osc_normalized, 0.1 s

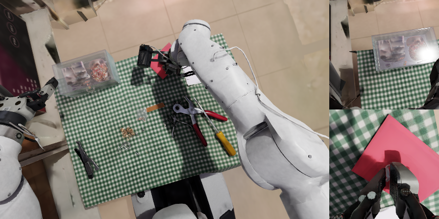R 564 -125 16, 14 30 -94, 91 -42 0, 5. L 559 241 250, 81 -14 -57, -16 -99 2, 120. Camera 374 -71 683, 3 0 -100, -29 -96 -1

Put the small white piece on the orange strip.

[-0.011, 0.001, 0.043, -0.007, 0.008, 0.001, 1.00, 0.000, 0.000, 0.000, 0.000, 0.000, 0.000, -1.00]
